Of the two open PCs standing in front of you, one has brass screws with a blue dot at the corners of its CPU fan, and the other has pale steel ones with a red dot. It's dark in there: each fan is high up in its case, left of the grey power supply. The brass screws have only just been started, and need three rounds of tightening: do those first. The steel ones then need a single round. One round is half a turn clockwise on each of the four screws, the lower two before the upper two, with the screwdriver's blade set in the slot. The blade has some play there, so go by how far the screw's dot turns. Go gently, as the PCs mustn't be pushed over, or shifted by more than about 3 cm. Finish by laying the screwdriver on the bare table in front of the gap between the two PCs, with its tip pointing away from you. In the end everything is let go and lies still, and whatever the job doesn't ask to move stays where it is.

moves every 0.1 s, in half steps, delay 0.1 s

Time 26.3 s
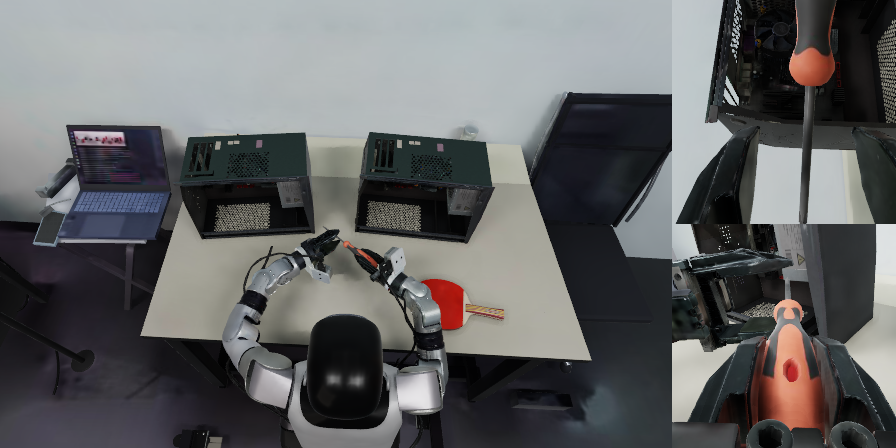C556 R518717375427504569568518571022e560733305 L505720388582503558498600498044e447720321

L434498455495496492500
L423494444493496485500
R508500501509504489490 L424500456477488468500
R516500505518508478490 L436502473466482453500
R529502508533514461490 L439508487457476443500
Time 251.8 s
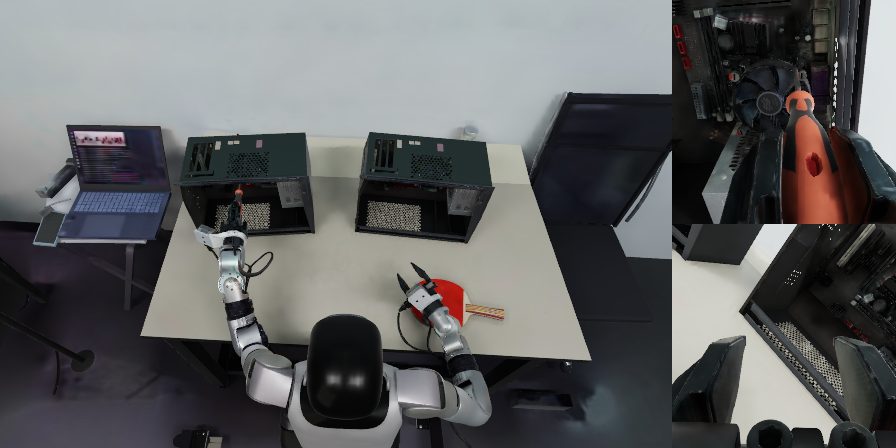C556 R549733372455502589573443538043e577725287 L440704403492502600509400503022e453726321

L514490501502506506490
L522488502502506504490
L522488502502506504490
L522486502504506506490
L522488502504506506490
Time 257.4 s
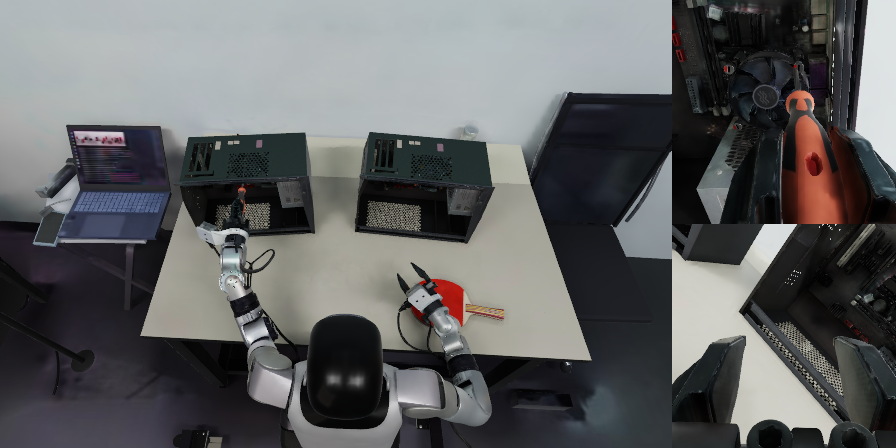C556 R549733372455502589573443538043e577725287 L441703404493502600510401503022e458725325

L502496500
hold
hold
hold
L500498502
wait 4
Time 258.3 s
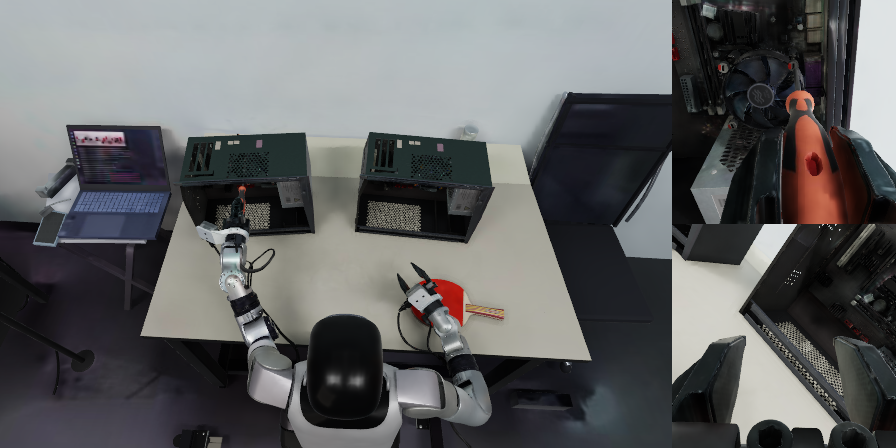C556 R549733372455502589573443538043e577725287 L442702404493501600509400502022e458725325

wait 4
L498498502
L498498504
L498498504
hold
hold
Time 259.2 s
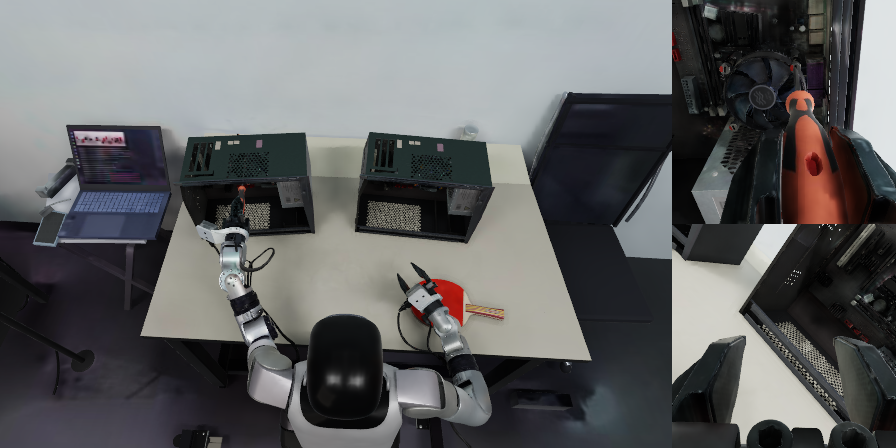C556 R549733372455502589573443538043e577725287 L441702405493501600509400502022e458725325

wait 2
L500498502
L500500504
L500500502499500514490
L502500502498500528490
L504498502496502552490
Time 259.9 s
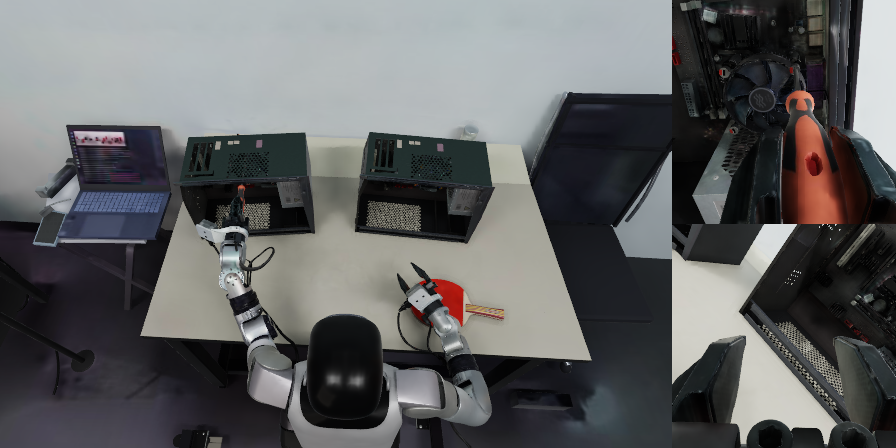C556 R549733372455502589573443538043e577725287 L441702405493501600517401503022e456724325

L506500502495502569490
L508502499496502579490
L508502499496500581490
L508502499494500581490
L508502501494500581490
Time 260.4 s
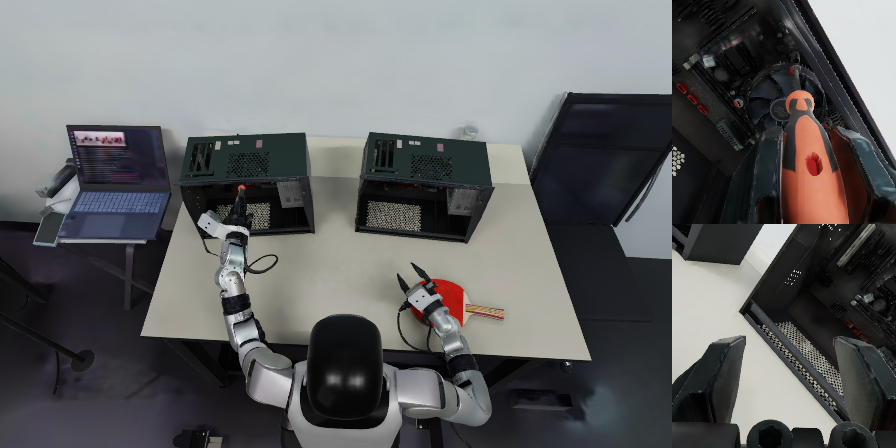C556 R549733372455502589573443538043e577725287 L442701405494501600568427505022e449722323

L508504499494502579490
L506506500494500579490
L504506500494500579490
L504506500494500581490
L502508500494500579490
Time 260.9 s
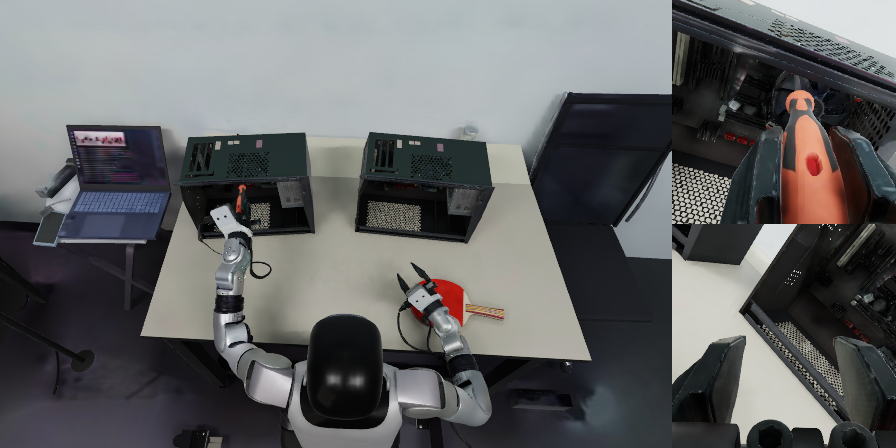C556 R549733372455502589573443538043e577725287 L443701406495501600598480505022e443718320

L502508500496500579490
L500508500496500579490
L498508498496498579490
L498508498496498579490
L496506498496498579490
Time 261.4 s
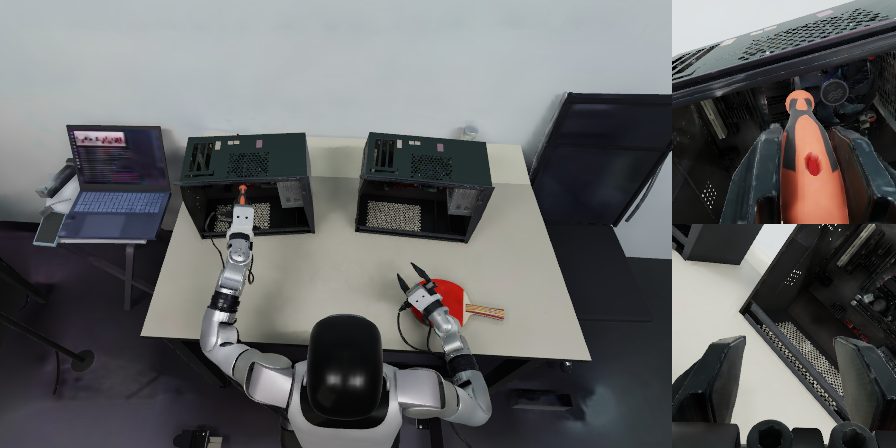C556 R549733372455502589573443538043e577725287 L444702405496501600591541504022e438712319

L494506500496498579490
L494504500496498579490
L492504499496498579490
L492504499496498579490
L492504501496498579490
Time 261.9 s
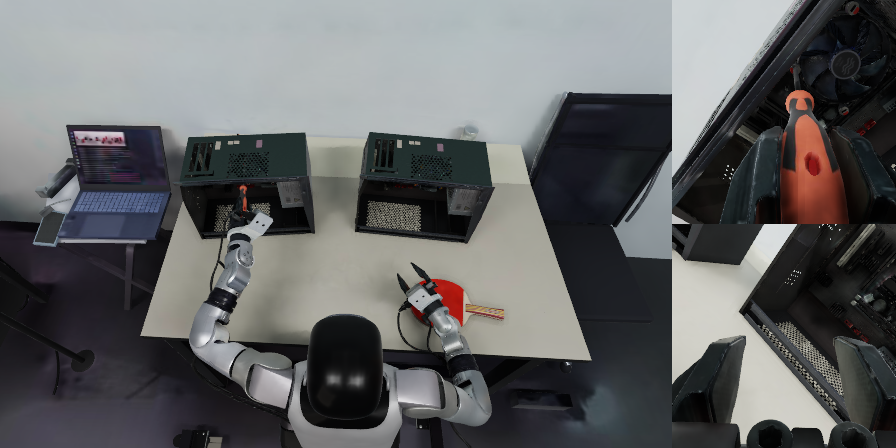C556 R549733372455502589573443538043e577725287 L444703405496502600550586500022e435706318

L492504501496498579490
L492502501496498579490
L490502499496498579490
L490500501498498580490
L490500501498498580490
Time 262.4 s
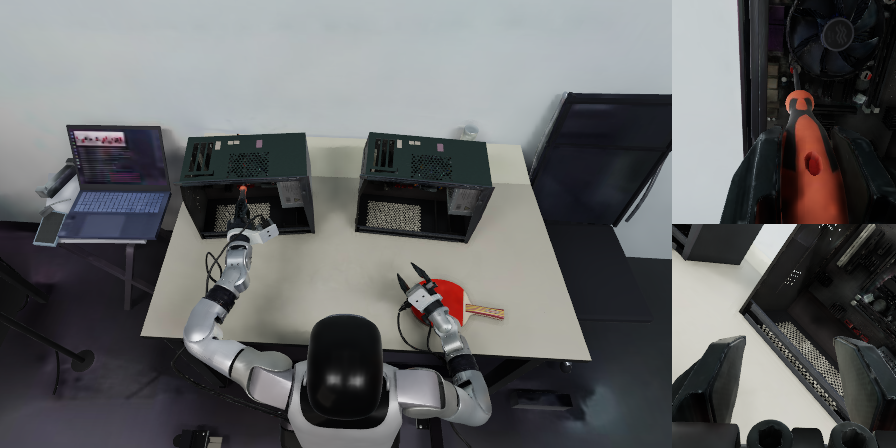C556 R549733372455502589573443538043e577725287 L444704405496503600491600496022e434701318

L490498501499498566490
L490496501500498552490
L492496501500498528490
L494494500501498512490
L494494500
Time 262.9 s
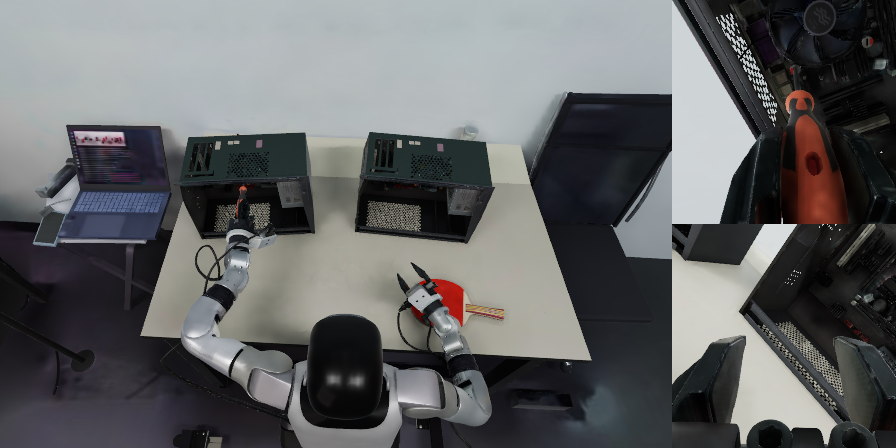C556 R549733372455502589573443538043e577725287 L444705405496503600457590495022e434698318

L494494502
L494494502
L494492502
L496492500
L498494500
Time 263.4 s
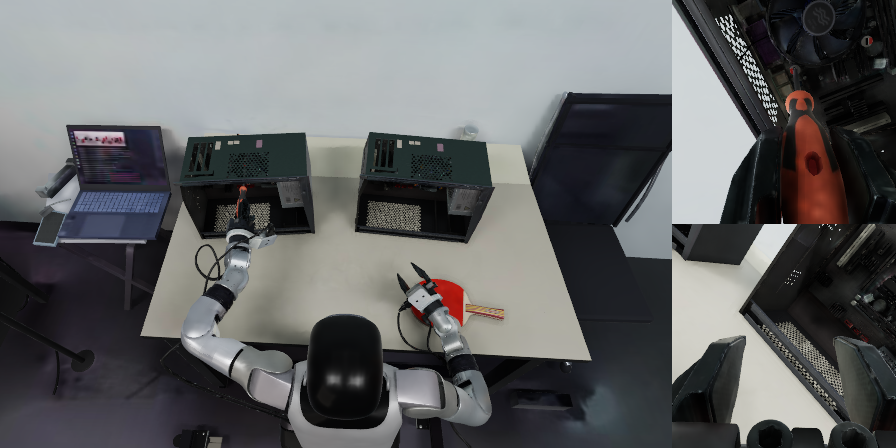C556 R549733372455502589573443538043e577725287 L444705405496504600457590495022e434698318

L498494500
L498494500
L498496500
L500496500
L498496500
L498496500
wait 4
L500496494503500486490
L501496488504500472490
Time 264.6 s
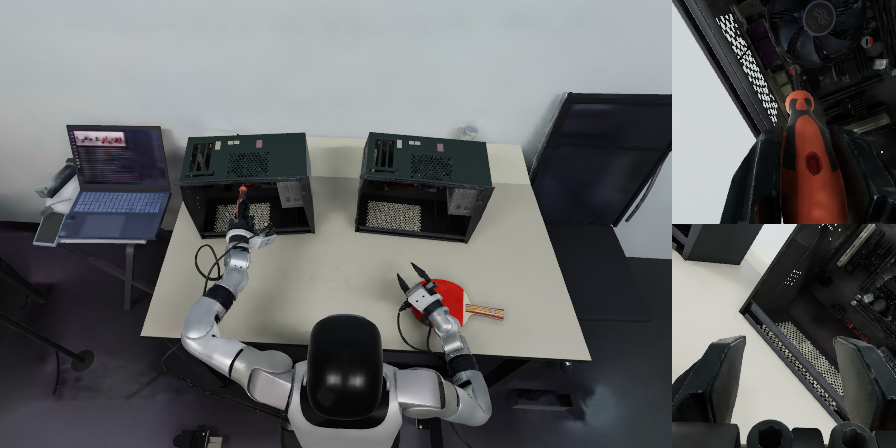C556 R549733372455502589573443538043e577725287 L444705405496503600458590495022e434699317

L501494486503500466490
L503494486502500470490
L503498488502500444490
L505498490501500416490
L509496491503500389490
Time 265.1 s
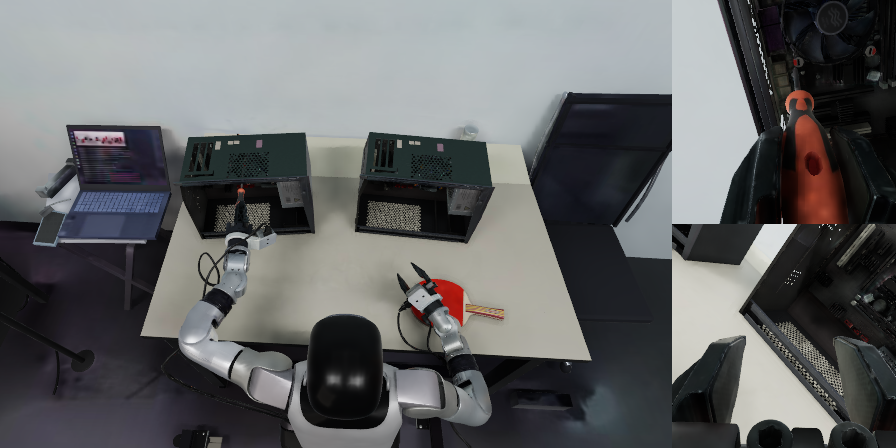C556 R549733372455502589573443538043e577725287 L443704402495502600493600498022e433701316

L519492492507502381490
L524490494508502373490
L528488494508504371490
L530488496509504367490
L532486495509504365490
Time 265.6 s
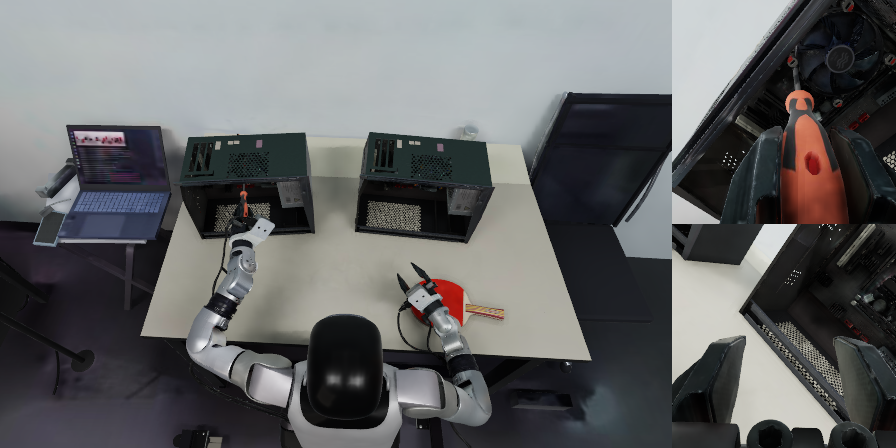C556 R549733372455502589573443538043e577725287 L446703401494502600577564504022e437710316

L536488497509504363490
L538488497509504363490
L540492499509504365490
L540490499511504367490
L540484501514504368490
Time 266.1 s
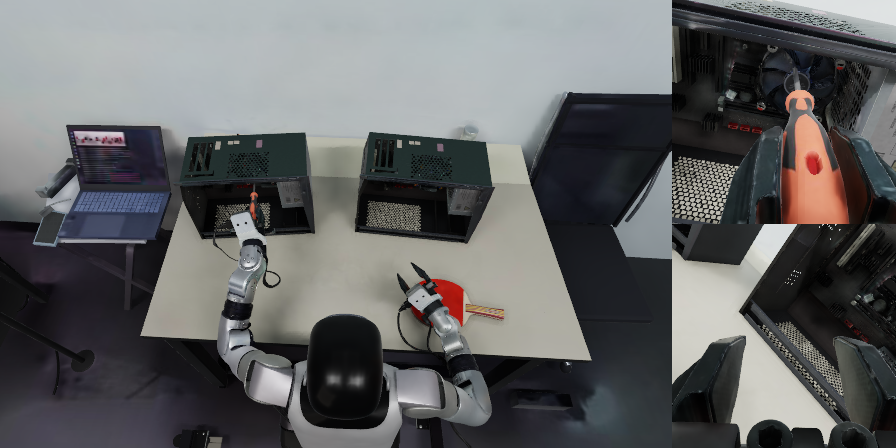C556 R549733372455502589573443538043e577725287 L452704402491504600593464509022e449723320

L538484503516504370490
L539486505516504376490
L537488505514504380490
L533486505515504386490e563506511
L531484506515506392490e559500509
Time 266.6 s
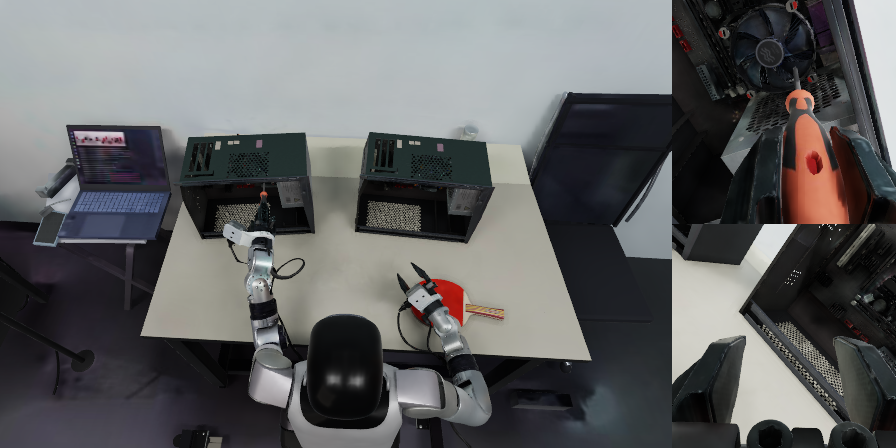C556 R549733372455502589573443538043e577725287 L457705403490505599523403507022e465729323

L527482508513506433490
L525480510510506471490
L527478508508508497490
L530476504508510501490
L532474501510510501490
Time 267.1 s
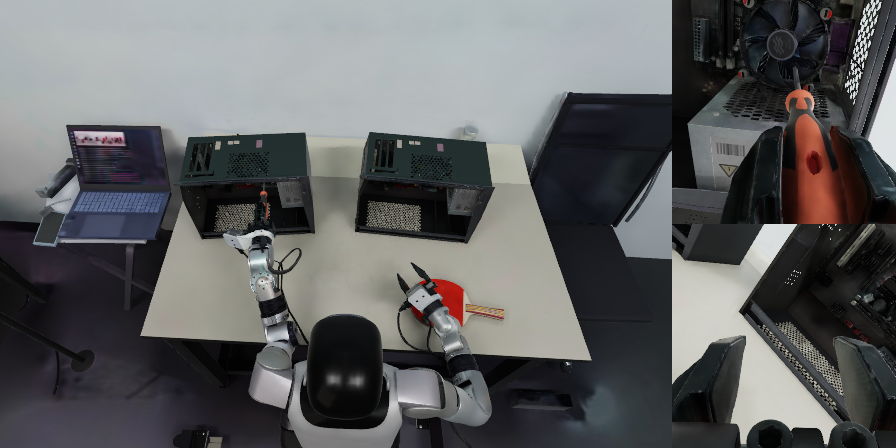C556 R549733372455502589573443538043e577725287 L456707404489506599491401505022e471729325

L532472501510508503490
L532472501510508503490
L532472501510508503490
L526478500508508503490
L518484501506506502490
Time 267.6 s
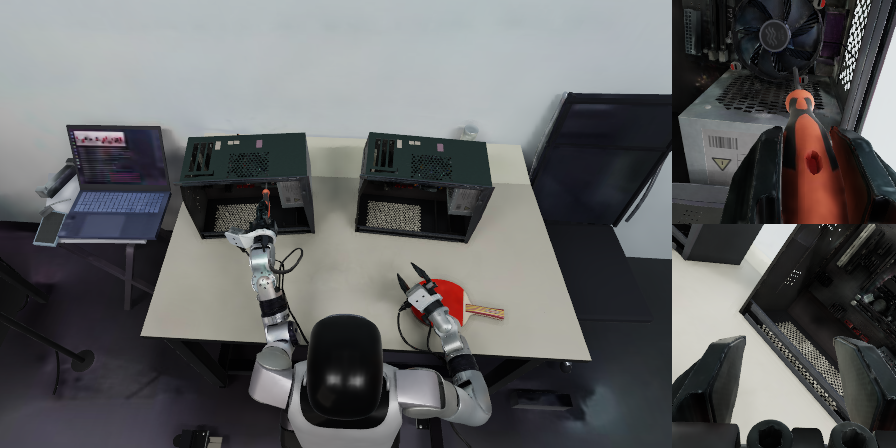C556 R549733372455502589573443538043e577725287 L458704404491503600492400503022e471729325

L510492499
L504496500
hold
hold
hold
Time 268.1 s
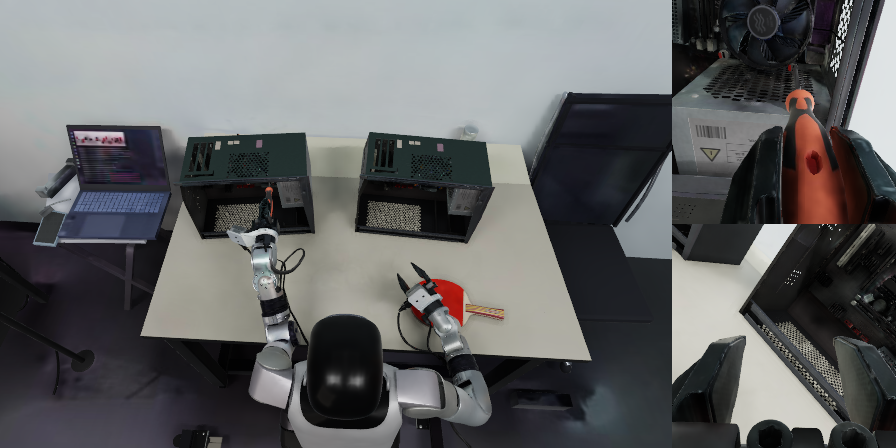C556 R549733372455502589573443538043e577725287 L459703404493501600493400501022e471729325

L502502502
L504502504500500498490
L502502504
L502504504
hold
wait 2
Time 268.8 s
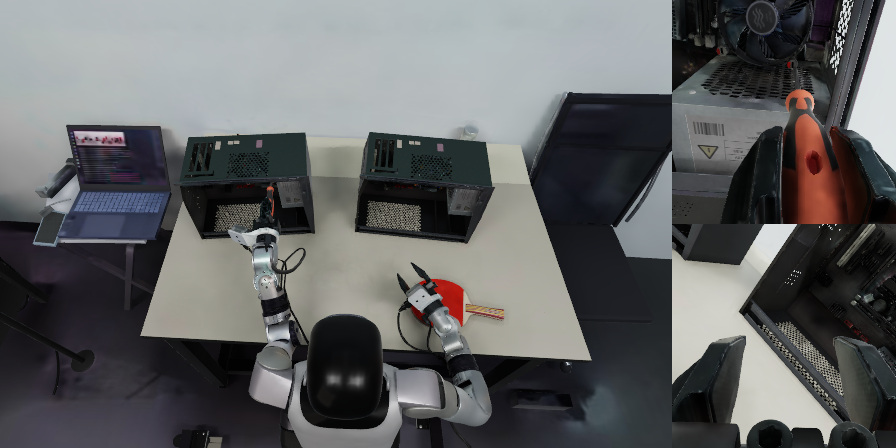C556 R549733372455502589573443538043e577725287 L460703405493501600492400501022e471729325

L498502504
L498502504
L498502504
hold
hold
hold
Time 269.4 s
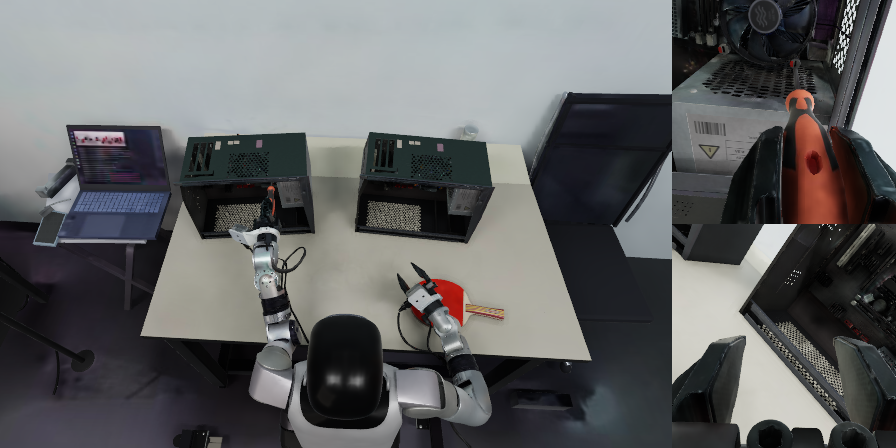C556 R549733372455502589573443538043e577725287 L460703405494502600491400501022e472728325

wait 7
L498500502
L498500504
hold
hold
hold
hold
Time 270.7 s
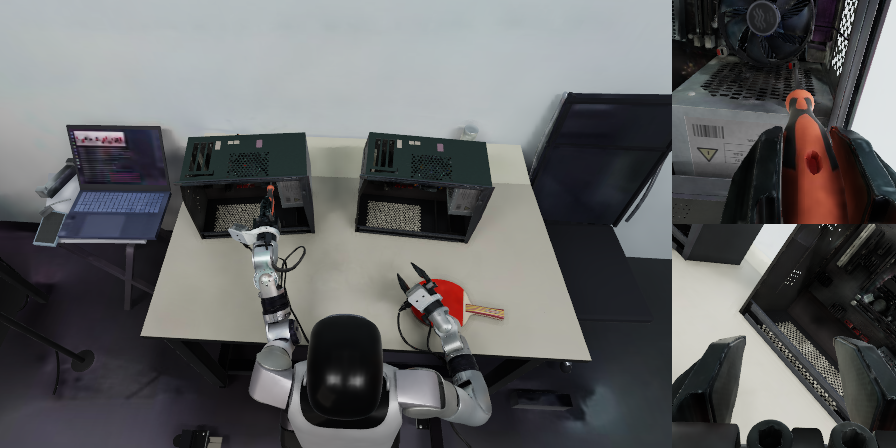C556 R549733372455502589573443538043e577725287 L460703406493501600492400501022e471728325

L500502496
L499502492
L499502488
L501502488
L504502496
L504502502
L502504504
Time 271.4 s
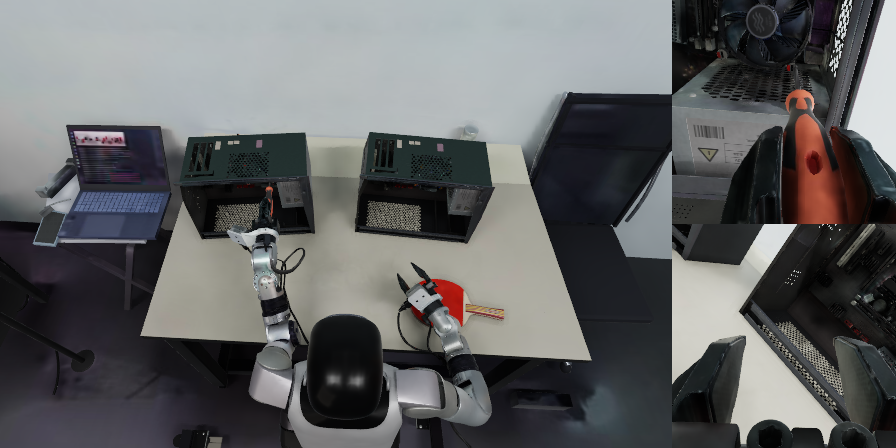C556 R549733372455502589573443538043e577725287 L460703405493501600492400501022e471729325

L502502502
hold
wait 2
L502500502
L502500504
L502500504
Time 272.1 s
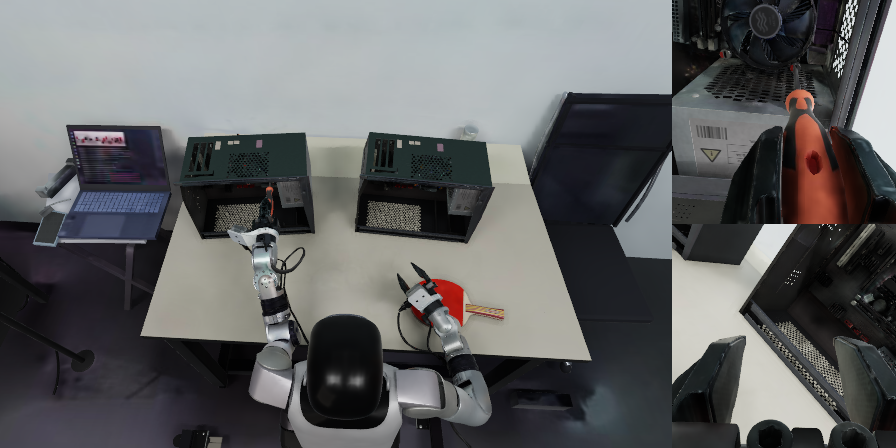C556 R549733372455502589573443538043e577725287 L460703405493502600492400501022e471729325

hold
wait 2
L500498502
L500498504
hold
hold
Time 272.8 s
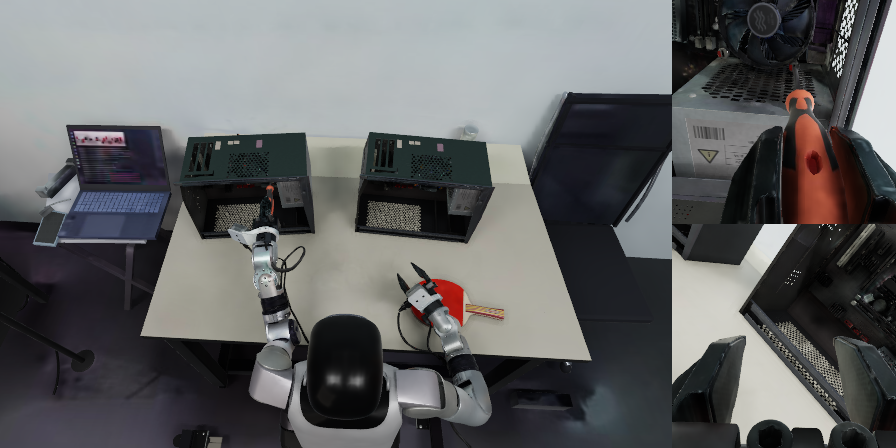C556 R549733372455502589573443538043e577725287 L460703406493502600492400501022e471728326

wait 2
L500500502
L500500504
L500500502499500514490
L500500502498500528490
L504500500496500552490
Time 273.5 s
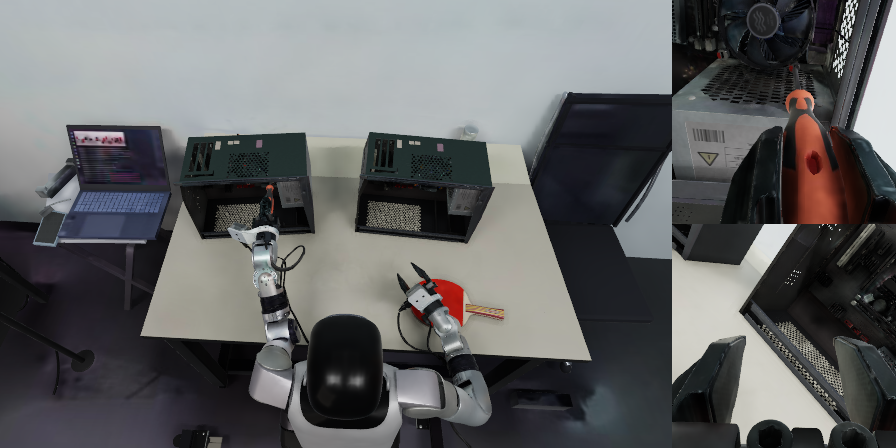C556 R549733372455502589573443538043e577725287 L460703406493502600498400502022e469728326

L506500500495500569490
L506500500496500579490
L508502499496500581490
L508502501496500581490
L506502500496500581490
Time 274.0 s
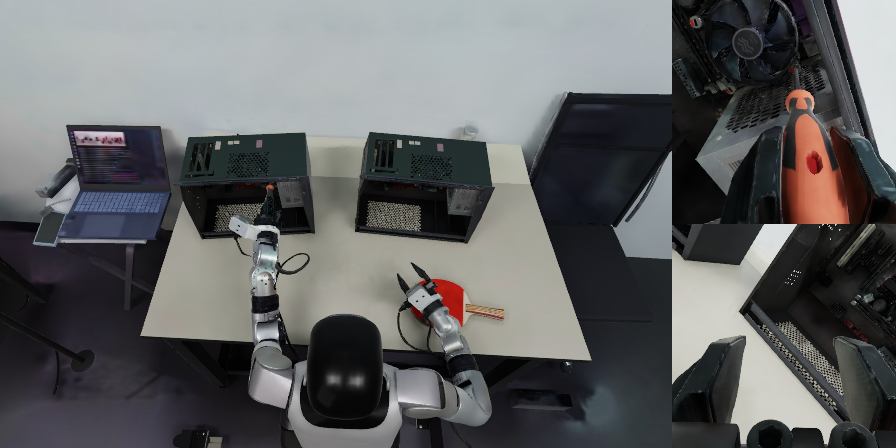C556 R549733372455502589573443538043e577725287 L460703406493501600552415504022e461727325

L506504500494500581490
L508504499494502581490
L506506500494500581490
L504506500494500579490
L504508500494500579490
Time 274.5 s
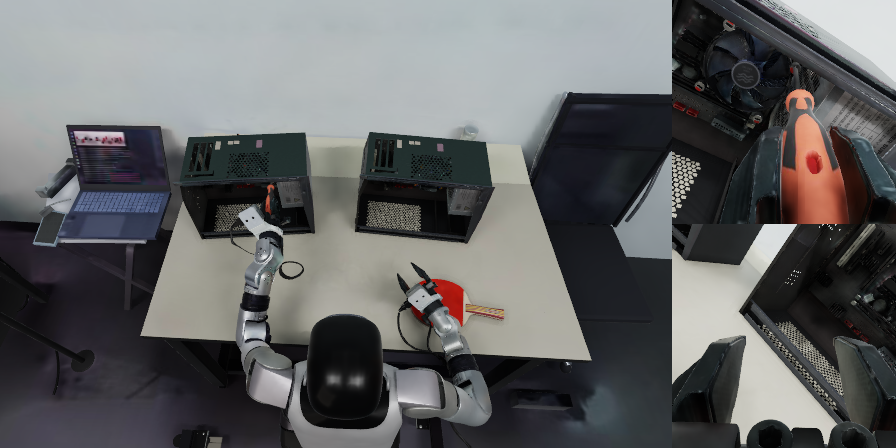C556 R549733372455502589573443538043e577725287 L462702407494500600592462505022e453722325

L502508500494500579490
L502508500494500579490
L500508500494498579490
L498508500494498579490
L496508500494498579490
